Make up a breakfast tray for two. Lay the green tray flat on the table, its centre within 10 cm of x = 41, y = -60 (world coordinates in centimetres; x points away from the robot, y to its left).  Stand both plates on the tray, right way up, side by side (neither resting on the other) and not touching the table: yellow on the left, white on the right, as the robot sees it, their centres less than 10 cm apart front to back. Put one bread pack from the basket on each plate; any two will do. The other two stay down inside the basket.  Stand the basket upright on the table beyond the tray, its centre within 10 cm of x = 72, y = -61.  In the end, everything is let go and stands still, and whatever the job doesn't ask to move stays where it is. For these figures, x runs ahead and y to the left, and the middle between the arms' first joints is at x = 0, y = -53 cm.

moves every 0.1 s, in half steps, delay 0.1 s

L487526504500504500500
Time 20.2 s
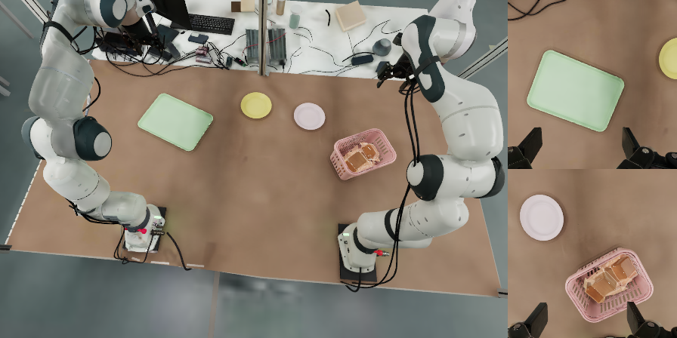C570 R639704410494599490599505484088e633652300 L400698448507600505599494490088e373654330

L473552510499506501500
L460576514500510503500
L462568512501510501500
L457570511501510501492
L456570509501512501492
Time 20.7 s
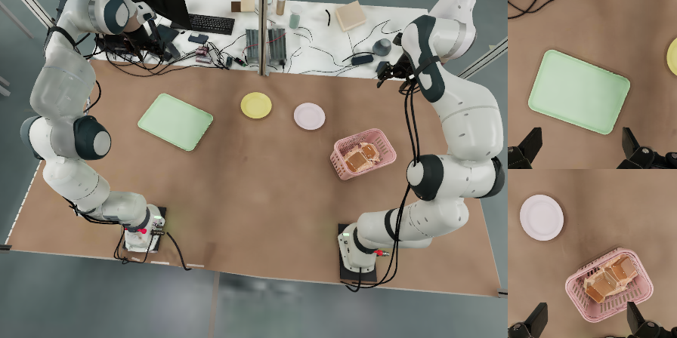C570 R639704410494599490599505484088e633652300 L395709450506600504599494488088e372654330

L452574511501514501492
L462558507501512501500
L460562508501512501500
L460566511503512503500
L455576514503514503500
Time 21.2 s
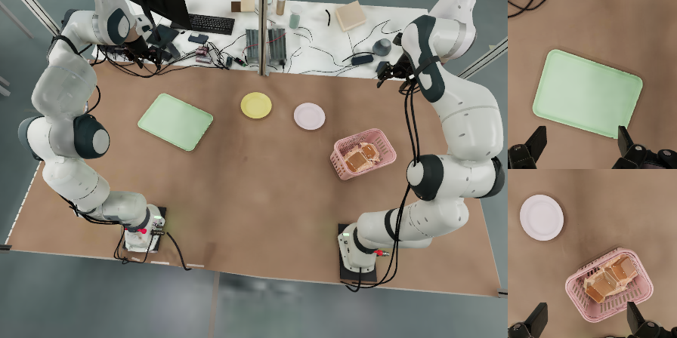C570 R639704410494599490599505484088e633652300 L389721452506600503598495483080e371654331

L460562511500512503500
L456564512500512503492
L455566516501512504492
L450574518501514504493
L459560515501512504500
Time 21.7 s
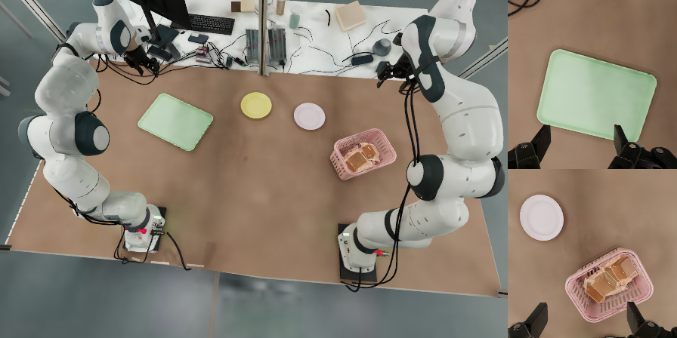C570 R639704410494599490599505484088e633652300 L382734454505600502597495478072e370655333

L457564514501512504500
L455566516501514504500
L449574516501514504500
L456560512501512504500
L455564514501512504492
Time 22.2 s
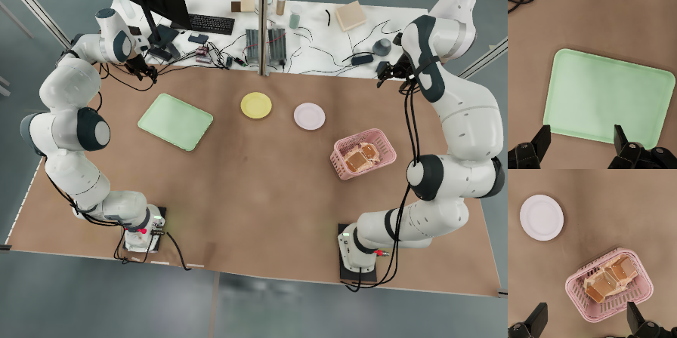C570 R639704410494599490599505484088e633652300 L374748456504600501596496472072e369657337

L455566516501514504492
L450574518501516504492
L457560514501512504500
L456564515501512504500
L456566515501514504500
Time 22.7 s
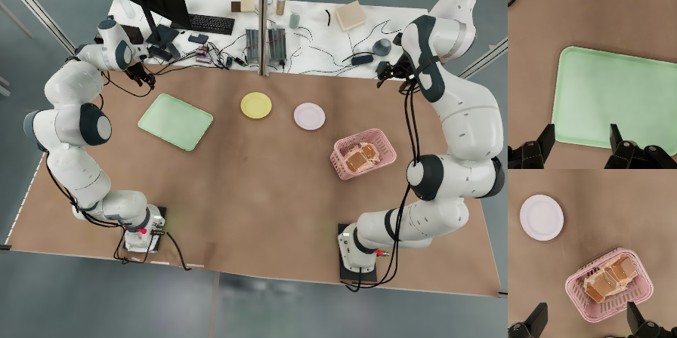C570 R639704410494599490599505484088e633652300 L368761459504600501595497467064e367660342

L452574516501516504500
L457560514501512504500
L457566514501512504492
L456568515501514504492
L453576518501516504492
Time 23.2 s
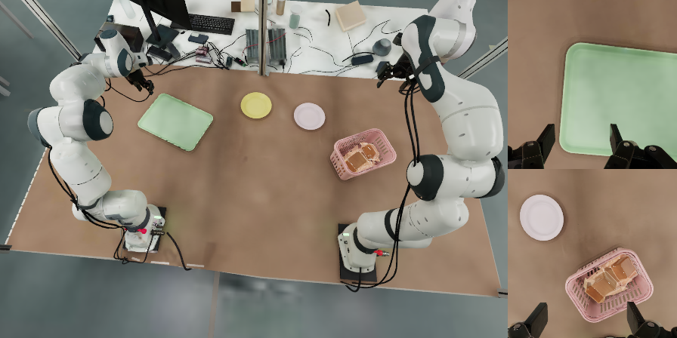C570 R639704410494599490599505484088e633652300 L362772460503600500593497463060e365664347

L460562514501512504500
L460566514501512504492
L460570517500514506492
L459574518500514506492
L464562518501512504500
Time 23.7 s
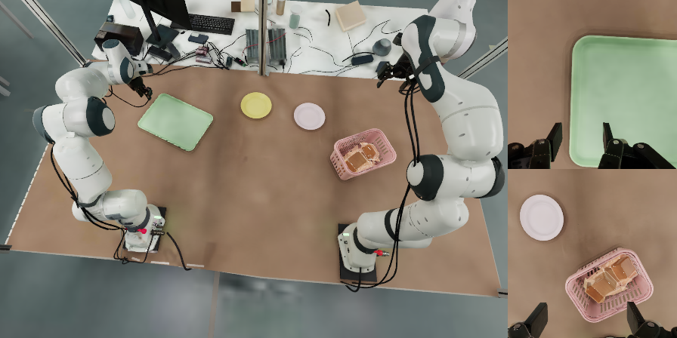C570 R639704410494599490599505484088e633652300 L356786462502600499591498458048e363668353

L469558519501510504500
L474548520501508501500
L479540518501506501500
L480534520503506503500
L481528518503506503500
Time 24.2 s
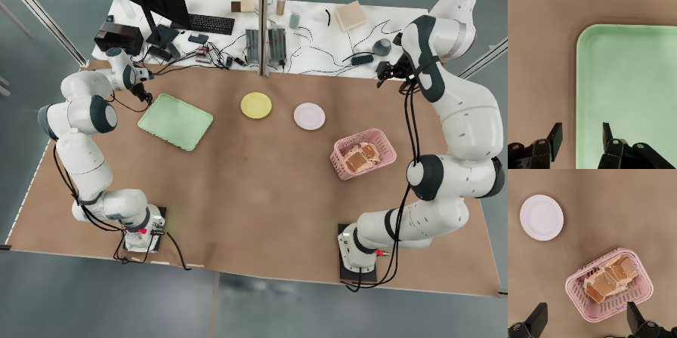C570 R639704410494599490599505484088e633652300 L352797462501600499590499456048e362673358

L484524515503506503500
L484520515501506501500
L484518515501506501500
L484516515503506503500
L484518515503506503500
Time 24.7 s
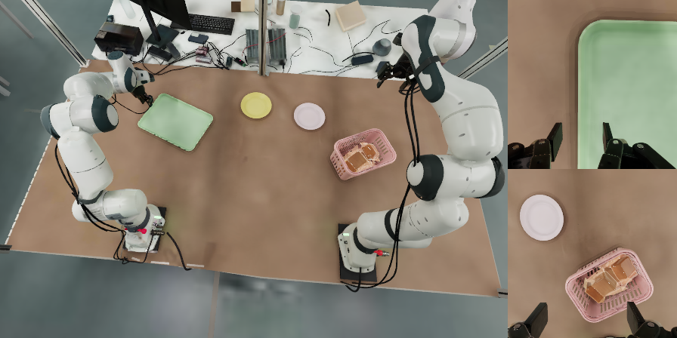C570 R639704410494599490599505484088e633652300 L351802463501600499589498455048e361676360

L486514514503506503500
L487508513
L487502513
L487498513
L487498513
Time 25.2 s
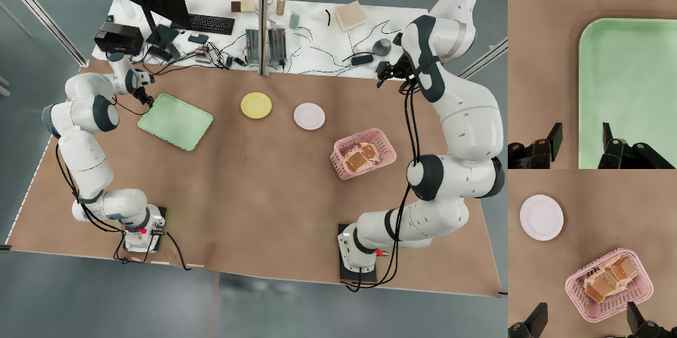C570 R639704410494599490599505484088e633652300 L350804463501600499589499455048e361677361

L489498511
L493502507
L497502503
L500502503
hold
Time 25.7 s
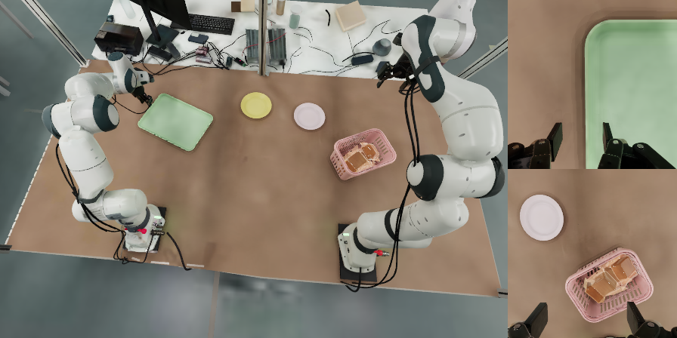C570 R639704410494599490599505484088e633652300 L349804465500600500588500453048e360678362

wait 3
L504522496
L509540492
L510550490
L510542490
L510534490
L510524490
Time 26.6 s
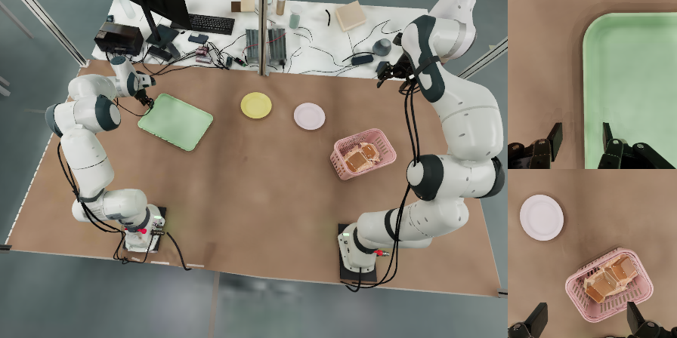C570 R639704410494599490599505484088e633652300 L349811464500600500588500453048e360680364

L509518492
L507516493
L507514493
L507512493
L507510493
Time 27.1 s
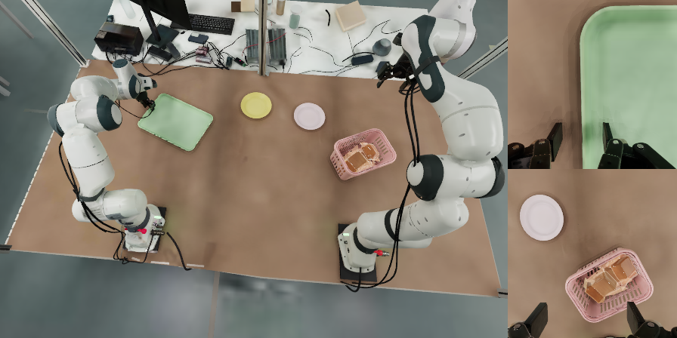C570 R639704410494599490599505484088e633652300 L349814464500600500588500453048e360682365

L509508494
L509508494
L509508494
L507508496
L507510496
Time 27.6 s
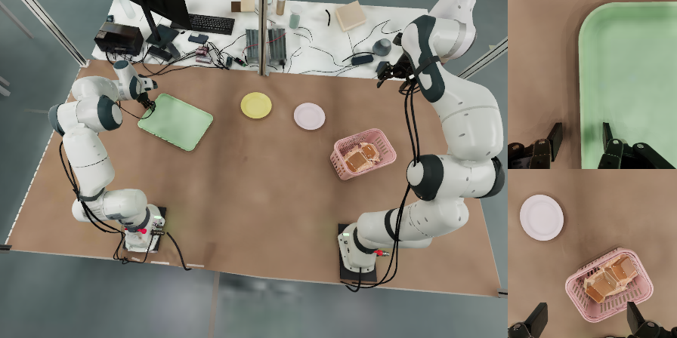C570 R639704410494599490599505484088e633652300 L349815464500600500588500453048e360683365

L507512496
L507514496
L507514496
L507514496
L507514496
L507514496
L507514496
L507514496
L507514496
L507514496
L507502496
L507488496
L506488494
L506490494
L506490494500498500460
L506490494500498500460
L506490494500498500460
L506492492499498501468
L506488489497498500483
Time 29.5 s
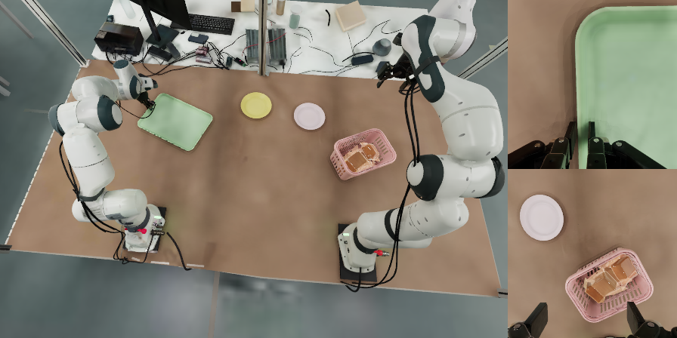C570 R639704410494599490599505484088e633652300 L350815465500600501588500452015e360682365

L506488489497498500488
L504488490497498500488
L504488490497498500488
L506488489
L506488489
L504488490
L504488490
L506472489
L504456490
L516448482
L529442475497496500490
L551450458497494500490
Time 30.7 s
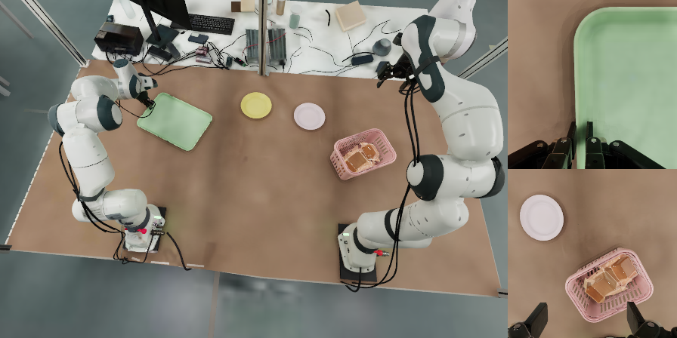C570 R639704410494599490599505484088e633652300 L350813465500600501588500452013e361681365

L570460443497492500490
L586470427497488500490
L594474422497486500490
L591476422500486500490
L589476422500486500490
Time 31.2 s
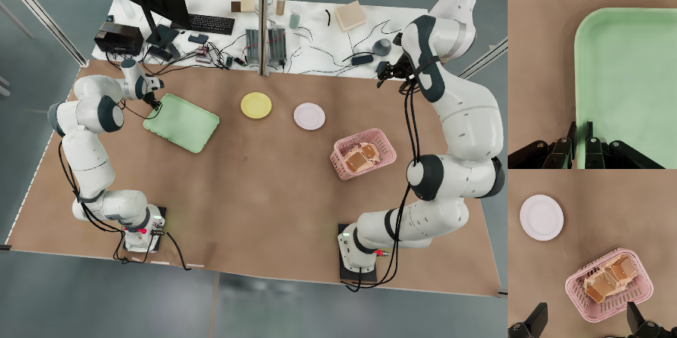C570 R639704410494599490599505484088e633652300 L362810460500600500589500454012e365677361

L586476422500486500490
L584476420500486500490
L562476434501488501490
L563476436501488501490
L564476434501488501490
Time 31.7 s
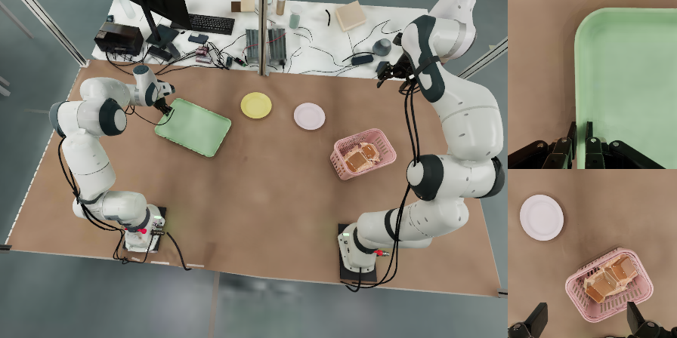C570 R639704410494599490599505484088e633652300 L379810450501600499591499458012e371671356

L574476430501486501490
L560476438501488501490
L563476436501488501490
L564476434501488501490
L572478430501488501490
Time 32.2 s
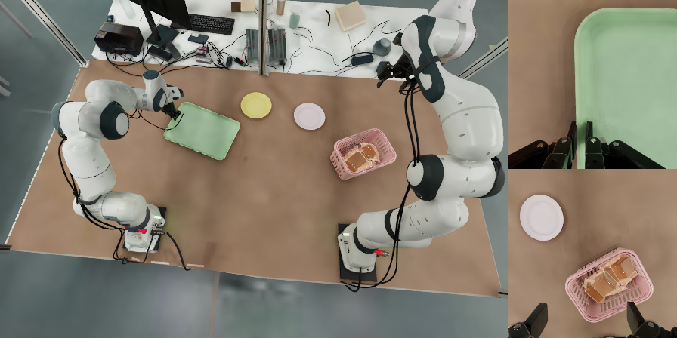C570 R639704410494599490599505484088e633652300 L390810443501600500592499462012e375669353

L557478441501488501490
L560478438501488501490
L562478437501488501490
L570478432501488501490
L556478440501488501490
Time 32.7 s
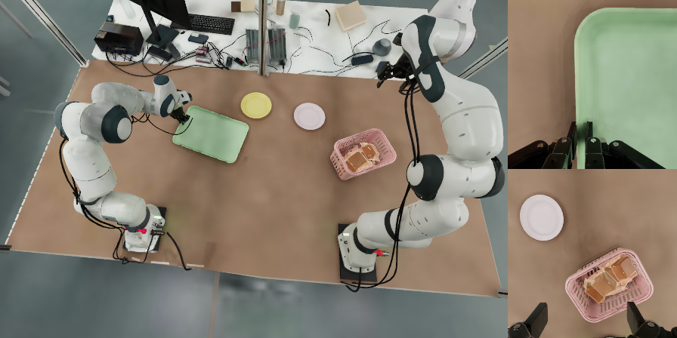C570 R639704410494599490599505484088e633652300 L403810436501600500594499466012e379666350

L559476437501488501490
L562476437501488501490
L569478433501488501490
L553478443501490501490
L556480440501488501490
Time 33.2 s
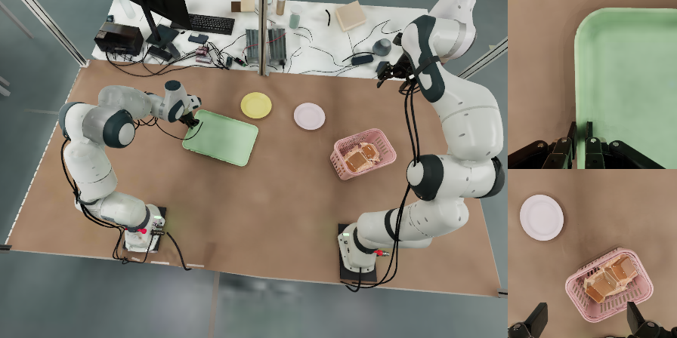C570 R639704410494599490599505484088e633652300 L418810427501600500595499469012e384665347

L557480438501488501490
L566480433501486501490
L552480441501488501490
L553480440501490501490
L556480440501488501490
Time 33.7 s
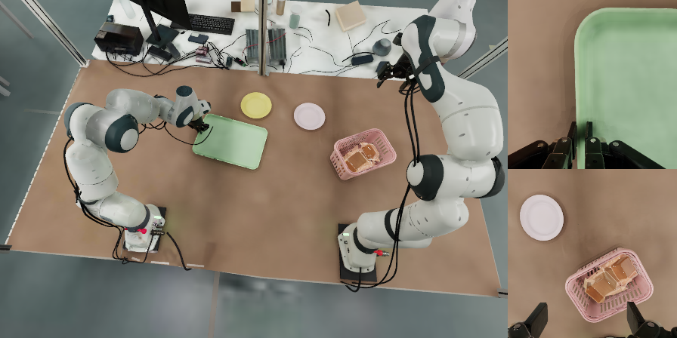C570 R639704410494599490599505484088e633652300 L431810420501600499596499473012e388664344

L564480434501488501490
L549480444501488501490
L552480441501490501490
L553480440501488501490
L563480436501488501490
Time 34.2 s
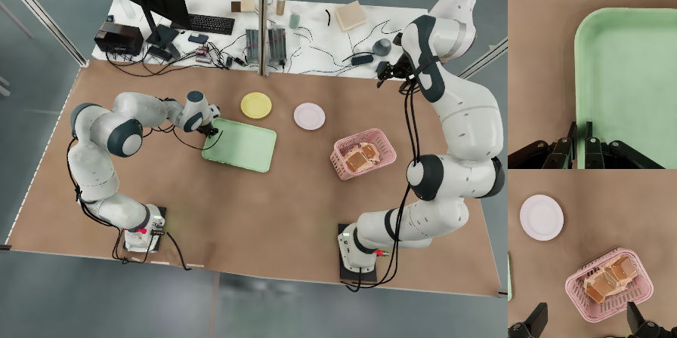C570 R639704410494599490599505484088e633652300 L442810413501600499597499476012e392664342

L547480445500488503490
L552480444500490503490
L553480445500488503490
L564480443500488503490
L550482454500490503490
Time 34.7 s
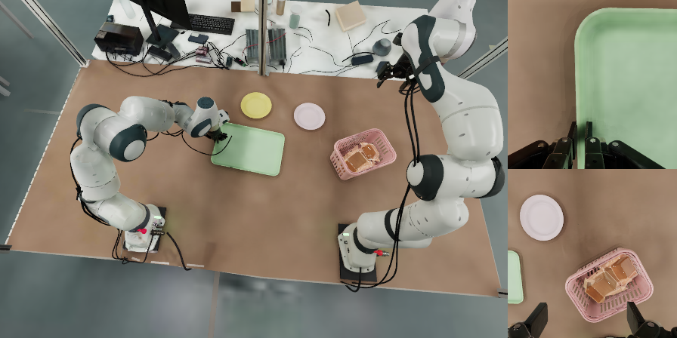C570 R639704410494599490599505484088e633652300 L454809405501600500598499480011e396664340

L554482453500490503490
L557484453500488503490
L567488448499486504490
L553490457499488504490
L557492458499490504490
